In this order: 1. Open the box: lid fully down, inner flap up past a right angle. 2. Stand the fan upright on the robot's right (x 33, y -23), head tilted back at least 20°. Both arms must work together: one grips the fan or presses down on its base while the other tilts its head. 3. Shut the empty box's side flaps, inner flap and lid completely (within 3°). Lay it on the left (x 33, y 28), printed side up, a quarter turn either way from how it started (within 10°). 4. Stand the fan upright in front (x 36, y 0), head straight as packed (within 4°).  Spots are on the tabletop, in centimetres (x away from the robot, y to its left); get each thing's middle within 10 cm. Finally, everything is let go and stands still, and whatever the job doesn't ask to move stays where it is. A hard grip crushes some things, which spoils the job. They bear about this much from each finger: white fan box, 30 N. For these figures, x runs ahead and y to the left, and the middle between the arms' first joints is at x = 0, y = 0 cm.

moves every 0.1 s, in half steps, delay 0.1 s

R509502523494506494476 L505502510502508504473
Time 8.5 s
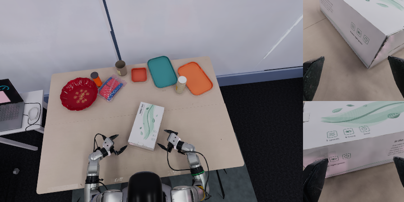C567 R511749298418534546548499588076e559736235 L456752294573536559566490425075e427733223

R519506545491514489476 L511506521503514510473
R526512562485520485462 L514508527505520514460
R530516562483522485473 L513512525505522516471
R524516562483520483463 L519512519503520514465
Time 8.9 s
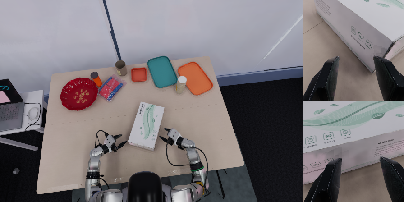C567 R513749307424541550555500583035e558735240 L459753298576538553559495419030e427733228

R519516559483520485475 L525510514503516512478
R496514542487514489478 L532506504502510508481
R476514527490508493489 L536500496502506504492
R477508523496502496500 L543496482
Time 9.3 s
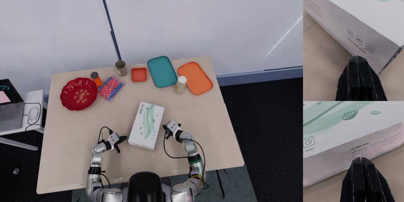C567 R512751315431550552561503579000e556732249 L464754299577542547553499415000e428733230

R488504529 L546496471
R498502532 L546496465
R496498532 L548496463
R490496529 L552494467
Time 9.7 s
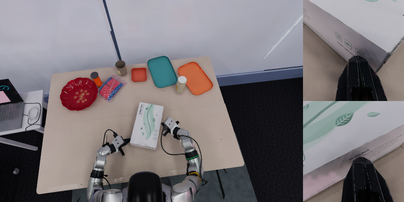C567 R512752321433552554564502577000e553731253 L470755294576543549554500416000e429735227

R488496529 L552494469
R484494529 L554494473
R482494529 L556494475
R478494527 L557496479
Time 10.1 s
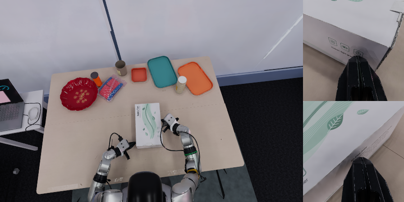C567 R512752326434552554564501577000e551730257 L477754290576543549554500416000e431736224

R476496527 L557498479
R502486504510488503514 L521476491498496500500
R527480482518480503514 L482456501498490500500
R542470472524478501511 L457444510498486500500
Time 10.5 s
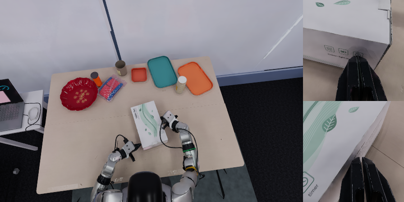C567 R513753326431551552560499580012e551729258 L481752288575543550555499417000e432738225

R548460471530478502514 L475444517498476504500
R550454465536474502513 L501448518494470506500
R540460472530480504507 L513464511494476506500
R526464461532480500508 L521476517490472507500
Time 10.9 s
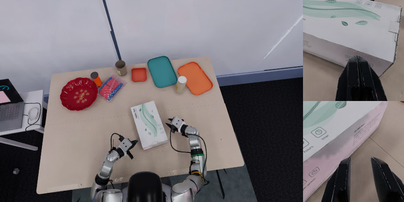C567 R522749320425543550549486586026e558729250 L479742292566545560567500426000e435738231

R525472445534480498507 L530476532487466509500
R518474439538480494507 L548488543490476507500
R505470448538482494500 L547518545489488509500
R501474452534486494500 L551532551492496508500
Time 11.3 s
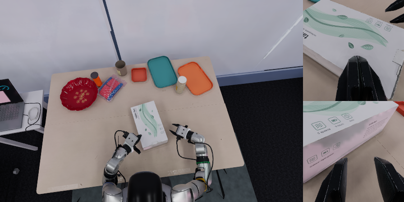C567 R526748310420537548539470587035e562730242 L486739299555550567578499437000e444739243

R504480468524492495500 L542520541e512486531
R504484458529490492500 L525508521e497488520
R507486442535486490500 L516502503
R507488452531488490500 L514496499
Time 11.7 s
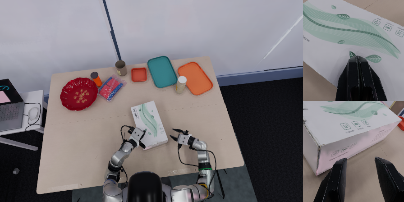C567 R527748300419534548531456584035e564731234 L490742304552552567579500439000e447738247

R505482450535486490507 L510494501
R506488440537486488507 L508494500
R507492450529490492500 L508494500
R499488456533488490500 L506496498
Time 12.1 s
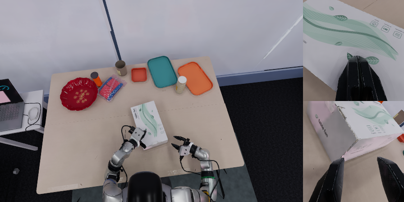C567 R527747290417529547521438576041e565732224 L491741304553552567579500438000e446737247

R495490454537486488500
R485496451541486484500 Le488492503
R474496460543486482500 Le484492505
R461498476543486480500
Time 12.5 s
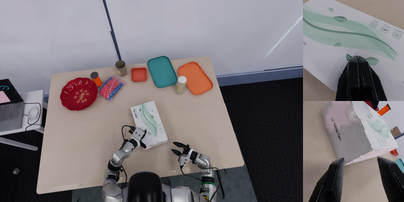C567 R525747283415526547511423563041e563733220 L490741304553552567578501438000e446737248

R455502485543488480500
R450504491541488480500
R448504493541488480500
R466504494527492486500
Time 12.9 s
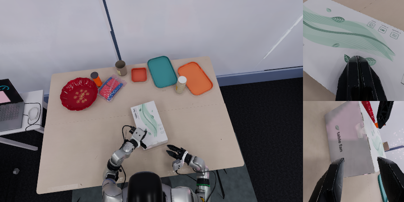C567 R517747282415523547498409542041e557738218 L491741304553552567578500438000e445736248

R470504494525494487500
R470502494523494487500 Le484490503
R466502494525492489500 Le482490505
R478502495517494491500
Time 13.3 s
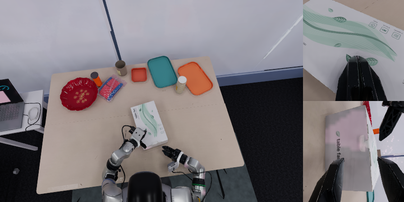C567 R511748281415523547489404526041e552741219 L491741304553552567578501438000e444736248

R482502495514496495500 L504500498
R482500497512496495500
R478498497512496495500
R480498497512496495500
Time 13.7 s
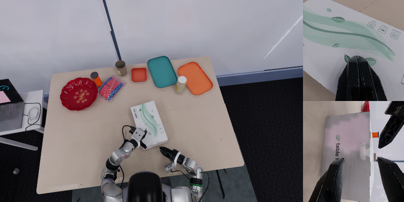C567 R508748281415523548485403519041e549743219 L491741304554551567578500438000e442735248

R480498495514496497500
R480500495514494497500 Le486490503
R484500495508496496500 Le484490505
R490498495
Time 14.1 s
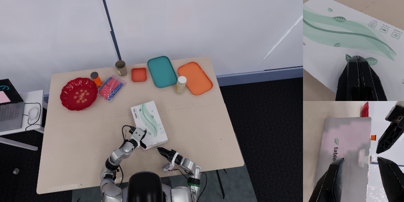C567 R506748280415522548482402512041e547744219 L491741304553552567578501438000e441735248

R494496498
R494498496
R494500496
R494498496
